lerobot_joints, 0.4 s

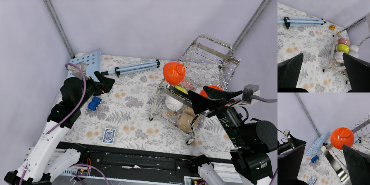R joints 21 39 75 -23 -9 25, 183 -189 497, 84 50 23, 54 -75 -37, 86. L joints -18 52 60 -20 2 -36, 300 183 333, 92 -33 -22, -15 -80 58, 86. Camera -123 6 954, 52 2 -85, 8 -100 2
{"right_j1.pos": 21.4, "right_j2.pos": 38.8, "right_j3.pos": 74.9, "right_j4.pos": -23.5, "right_j5.pos": -8.5, "right_j6.pos": 24.6, "right_grip.pos": 100, "left_j1.pos": -17.7, "left_j2.pos": 51.9, "left_j3.pos": 59.5, "left_j4.pos": -20.2, "left_j5.pos": 2.4, "left_j6.pos": -36.1, "left_grip.pos": 100}

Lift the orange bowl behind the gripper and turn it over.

{"right_j1.pos": 20.8, "right_j2.pos": 45.4, "right_j3.pos": 87.2, "right_j4.pos": -41.3, "right_j5.pos": -5.2, "right_j6.pos": 15.3, "right_grip.pos": 93, "left_j1.pos": -17.7, "left_j2.pos": 51.9, "left_j3.pos": 59.5, "left_j4.pos": -20.2, "left_j5.pos": 2.4, "left_j6.pos": -36.1, "left_grip.pos": 100}
